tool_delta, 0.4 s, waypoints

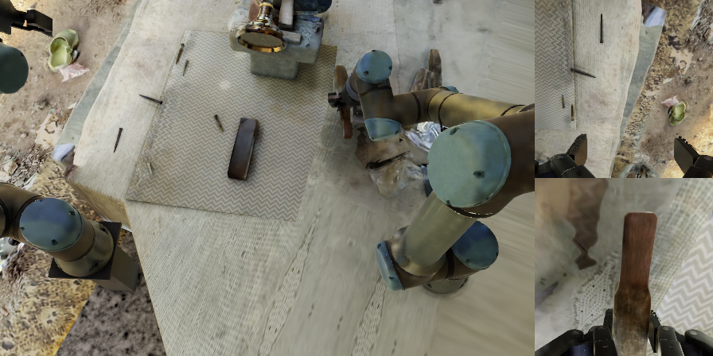R 246 1031 730, -2 95 32, -100 -1 -3, 36. L -517 710 699, 2 88 47, -100 0 4, 87. Camera 1115, 1 90 43, 100 -1 0

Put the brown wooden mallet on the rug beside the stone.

R596617470509505512464
